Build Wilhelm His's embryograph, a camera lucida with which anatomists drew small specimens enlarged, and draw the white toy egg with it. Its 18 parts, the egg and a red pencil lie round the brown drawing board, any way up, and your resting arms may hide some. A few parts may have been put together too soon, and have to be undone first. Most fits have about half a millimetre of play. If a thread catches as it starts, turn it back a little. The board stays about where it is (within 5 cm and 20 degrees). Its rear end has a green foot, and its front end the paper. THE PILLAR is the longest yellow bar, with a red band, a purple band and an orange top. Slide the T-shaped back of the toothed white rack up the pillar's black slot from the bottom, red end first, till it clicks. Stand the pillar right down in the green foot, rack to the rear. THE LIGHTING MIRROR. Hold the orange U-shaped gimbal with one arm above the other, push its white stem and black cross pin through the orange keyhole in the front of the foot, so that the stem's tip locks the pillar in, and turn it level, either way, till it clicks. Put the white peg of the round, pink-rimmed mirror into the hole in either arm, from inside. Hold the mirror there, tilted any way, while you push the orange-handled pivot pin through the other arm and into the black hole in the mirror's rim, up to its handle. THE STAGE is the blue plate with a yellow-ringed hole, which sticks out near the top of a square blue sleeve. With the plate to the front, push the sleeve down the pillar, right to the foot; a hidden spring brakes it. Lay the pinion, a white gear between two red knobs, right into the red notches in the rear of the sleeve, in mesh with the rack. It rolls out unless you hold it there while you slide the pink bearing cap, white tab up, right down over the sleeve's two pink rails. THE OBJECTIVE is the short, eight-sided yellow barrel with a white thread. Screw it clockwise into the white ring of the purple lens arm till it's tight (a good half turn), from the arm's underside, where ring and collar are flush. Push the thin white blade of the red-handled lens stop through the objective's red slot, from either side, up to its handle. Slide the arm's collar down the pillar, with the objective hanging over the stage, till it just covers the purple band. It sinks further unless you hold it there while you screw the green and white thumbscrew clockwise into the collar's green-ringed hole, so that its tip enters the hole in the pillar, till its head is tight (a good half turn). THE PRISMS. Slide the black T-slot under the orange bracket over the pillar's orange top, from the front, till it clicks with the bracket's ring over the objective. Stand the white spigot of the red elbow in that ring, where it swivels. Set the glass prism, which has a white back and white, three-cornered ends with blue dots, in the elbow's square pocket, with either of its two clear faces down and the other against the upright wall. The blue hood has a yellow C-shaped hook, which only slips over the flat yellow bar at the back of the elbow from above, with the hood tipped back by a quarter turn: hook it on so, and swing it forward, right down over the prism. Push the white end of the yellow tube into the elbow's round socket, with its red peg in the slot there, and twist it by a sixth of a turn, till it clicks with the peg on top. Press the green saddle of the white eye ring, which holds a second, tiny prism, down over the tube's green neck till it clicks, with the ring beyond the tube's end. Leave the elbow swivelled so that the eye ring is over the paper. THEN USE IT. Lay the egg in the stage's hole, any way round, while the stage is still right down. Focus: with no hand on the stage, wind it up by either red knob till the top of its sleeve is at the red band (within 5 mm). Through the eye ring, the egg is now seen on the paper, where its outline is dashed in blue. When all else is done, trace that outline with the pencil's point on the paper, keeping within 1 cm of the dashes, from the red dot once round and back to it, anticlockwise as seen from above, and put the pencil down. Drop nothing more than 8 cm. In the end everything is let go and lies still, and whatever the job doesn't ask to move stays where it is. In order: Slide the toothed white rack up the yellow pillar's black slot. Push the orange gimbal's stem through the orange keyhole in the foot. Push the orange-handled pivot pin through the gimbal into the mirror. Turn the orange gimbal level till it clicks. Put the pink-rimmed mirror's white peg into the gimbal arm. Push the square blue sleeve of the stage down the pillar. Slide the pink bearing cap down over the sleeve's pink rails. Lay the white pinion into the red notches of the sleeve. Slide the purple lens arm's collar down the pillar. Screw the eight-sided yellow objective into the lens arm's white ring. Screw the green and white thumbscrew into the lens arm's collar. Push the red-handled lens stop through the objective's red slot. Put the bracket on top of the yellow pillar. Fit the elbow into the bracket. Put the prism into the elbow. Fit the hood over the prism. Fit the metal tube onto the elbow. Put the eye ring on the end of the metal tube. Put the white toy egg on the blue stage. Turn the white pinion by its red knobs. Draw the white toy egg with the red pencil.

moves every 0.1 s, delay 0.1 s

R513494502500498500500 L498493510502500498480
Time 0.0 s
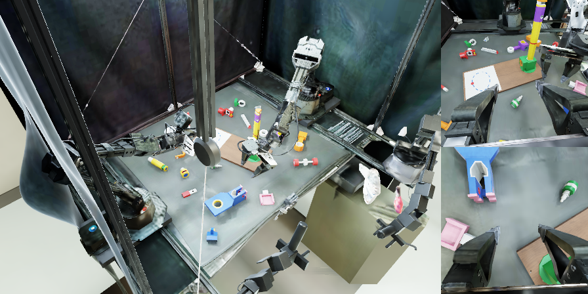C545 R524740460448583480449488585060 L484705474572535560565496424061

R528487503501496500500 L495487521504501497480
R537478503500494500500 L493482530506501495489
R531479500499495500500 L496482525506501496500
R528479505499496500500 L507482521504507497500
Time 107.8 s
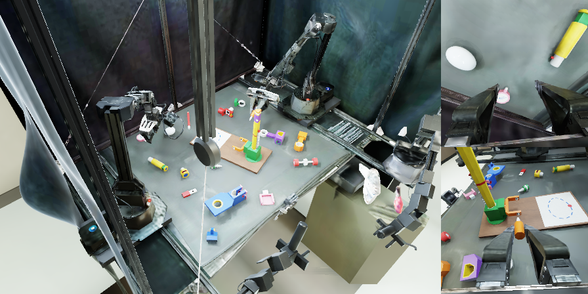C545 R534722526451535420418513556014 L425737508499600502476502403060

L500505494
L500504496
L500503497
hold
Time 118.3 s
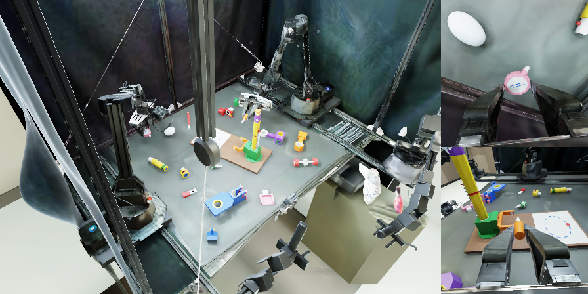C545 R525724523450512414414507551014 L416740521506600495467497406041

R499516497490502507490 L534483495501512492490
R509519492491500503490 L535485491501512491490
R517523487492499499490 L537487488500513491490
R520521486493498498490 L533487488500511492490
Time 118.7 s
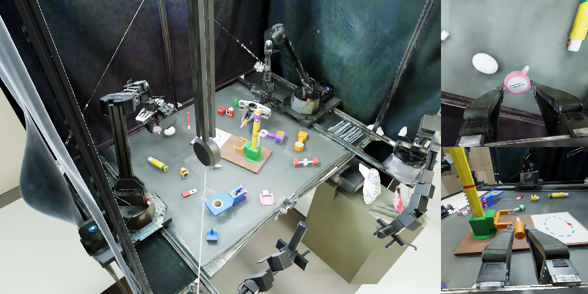C545 R526732522447500415415507553014 L429735519515599494452503412041

R510518486496498498490 L535488487499512491490
R500516486498500498490 L537489486499513490490
R496512487 L532490488499512492490
R498505492 L534490488500512491490
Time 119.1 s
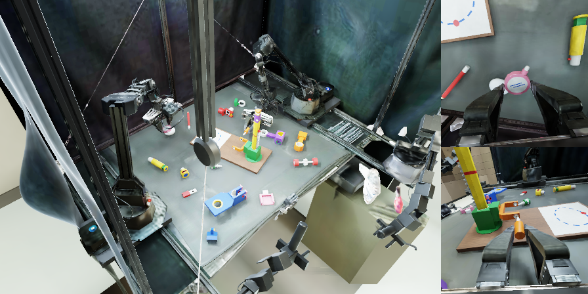C545 R528739517447498415416512553014 L441732516524597491439508421041

R500500496 L537491489500513490490
R501497498 L533491491500511491490
R502497498 L534491493500511491490
R502497498 L537491495501513490490
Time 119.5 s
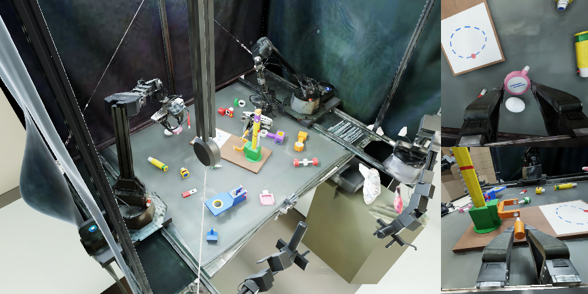C545 R527740516447498415416512553014 L453730513533593486428515432041

R502497498 L533493497501511491490
R503497498 L535495497500511491490
R502497498 L538496498500512490490
R501498499 L534496499500511491490
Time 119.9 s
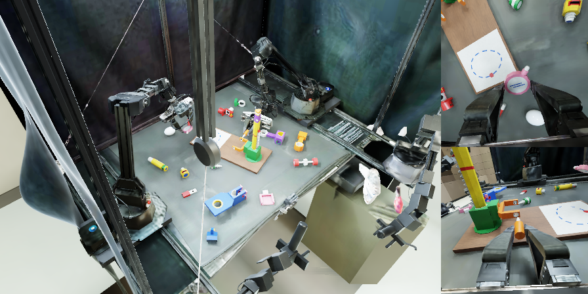C545 R527740516447497415416512553014 L465728512540590481421523444041

R501498499 L536497499500511490490
L539498499500512490490
L536498499500511490490
L538499498500511490490
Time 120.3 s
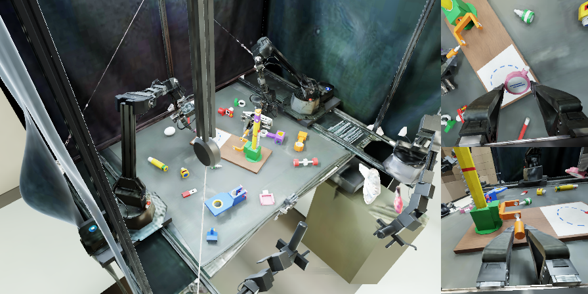C545 R527740516447497415415512552014 L478728511546585475416533457041

L539500499501512489490
L537499499501511490490
L539500496500511490490
L540499496501511489490
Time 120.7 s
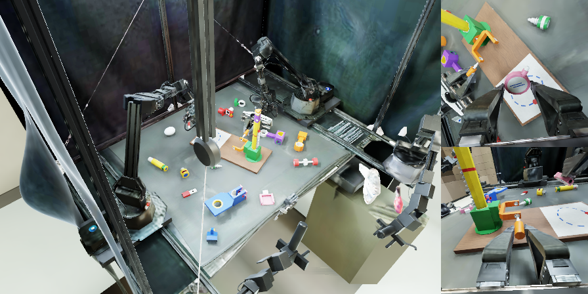C545 R527740516447497415415512552014 L491729511552580469415543470041

L537499495500511490490
L536500495500509490490
L533502494501508490490
L529502495501507491490
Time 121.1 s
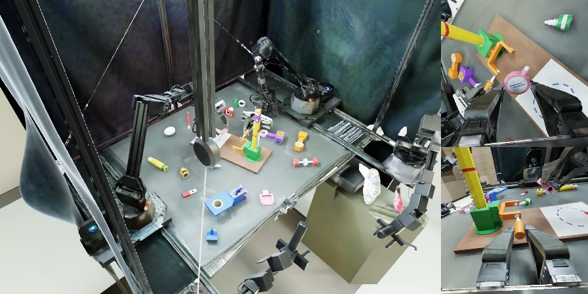C545 R527740516447497415415512552014 L504730509556574462417553482041

L524501496500505493490
L518503497500502496490
L513503496
L509504497
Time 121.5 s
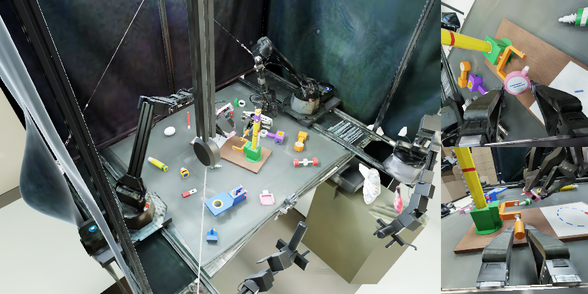C545 R527740516447497415415512552014 L512732507558570459420559488041

L507503497
L506504496
L505504496499500499490
L505505494
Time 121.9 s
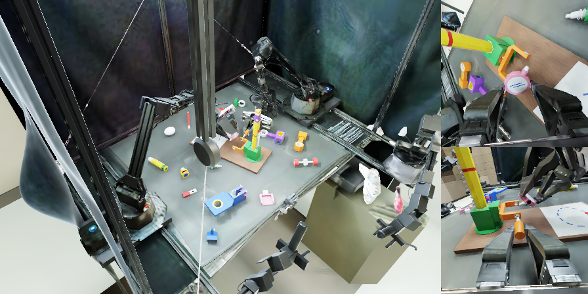C545 R527740516447497415415512552014 L514734507559570460421560489041

L504505495
L502503495
L501501496
L500500497
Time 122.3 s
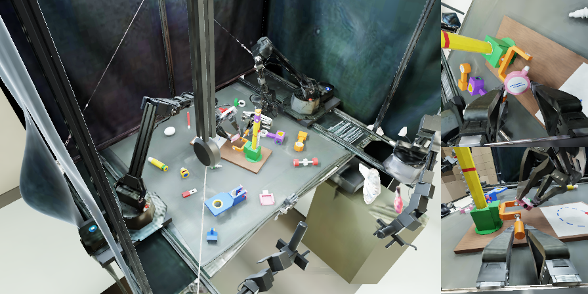C545 R527740516447497415415512552014 L516735506559570460421560490041

L500500497
L500500497
L500500497
L500500498
L499500498
hold
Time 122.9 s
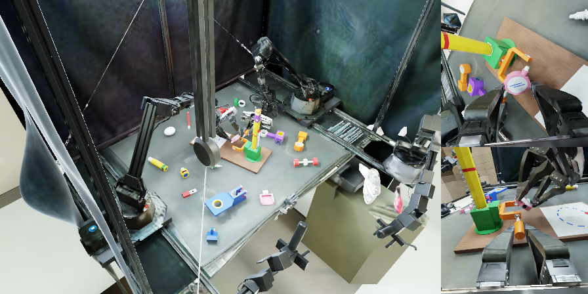C545 R527740516447497415415512552014 L516736506559570459421560488041

hold
L500498501
L500498501
L500498501
L502499500
L504501500501499499490
L505502498
L505502498
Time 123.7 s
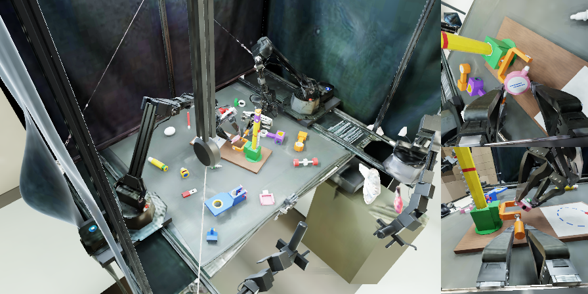C545 R527740516447497415415512552014 L516736505560569459421560487041

L504503497
L504502497
L503503498
L503503497
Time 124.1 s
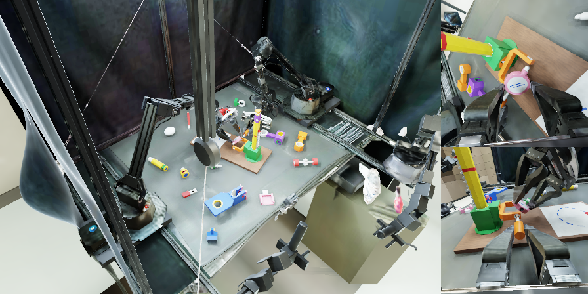C545 R527740516447497415415512552014 L517737505560569460421561487041

L504504497
L504505496
L504505497
L504505497
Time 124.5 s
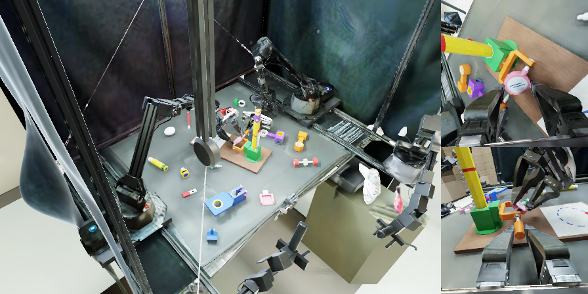C545 R527740516447497415415512552014 L518738504560569460421561488041

L503506497
L503506497
L502505498
L501505498
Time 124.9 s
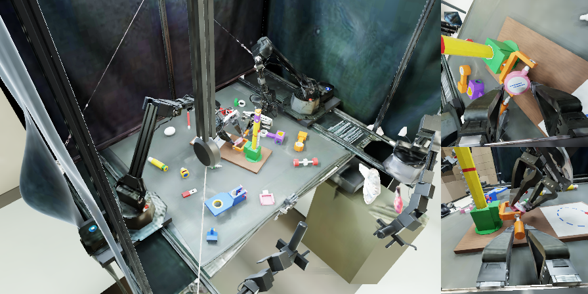C545 R527740516447497415415512552014 L519738504560569460422561488041

L501504499
L500505498
L501504498
L500502499
hold
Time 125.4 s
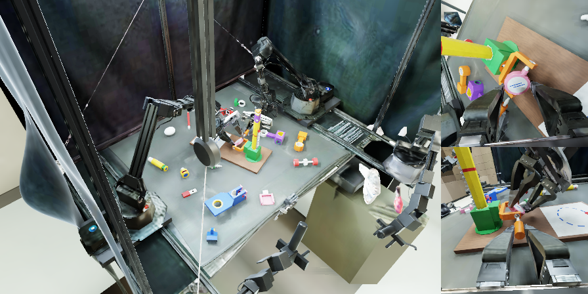C545 R527740516447497415415512552014 L519739503560569460422561488041

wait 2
L500501501500500501490
L499501502501500503490
L500500502
L501499502
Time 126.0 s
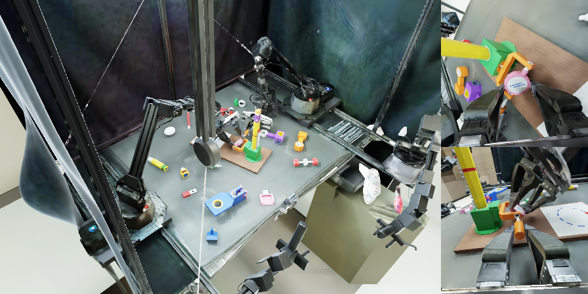C545 R527740516447497415415512552014 L519740503559570460420559488041

L502497503
L501497503
L501497503
L502497503
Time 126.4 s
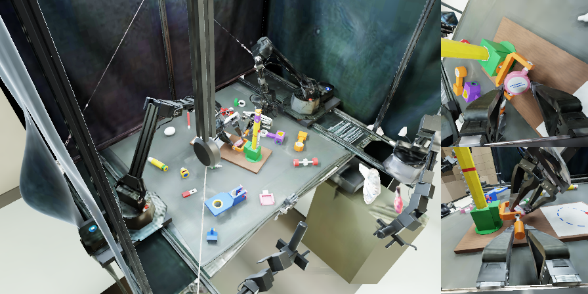C545 R527740516447497415415512552014 L519740503558571460420559488041

L501497503
L500499502
L500499501
hold
